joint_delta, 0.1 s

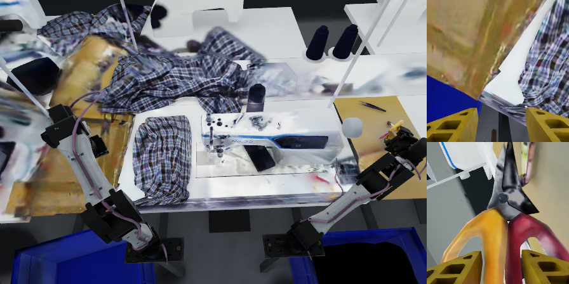R joints -60 152 111 25 -45 95, 432 -763 77, 95 -24 -20, -12 34 -93, 32. L joints 34 85 95 -80 1 3, 258 421 260, 28 17 -95, 51 -86 0, 40. Camera -174 21 976, 55 0 -84, -3 -100 -2

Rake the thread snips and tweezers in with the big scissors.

R469409357485474430468 L500500500500500500499
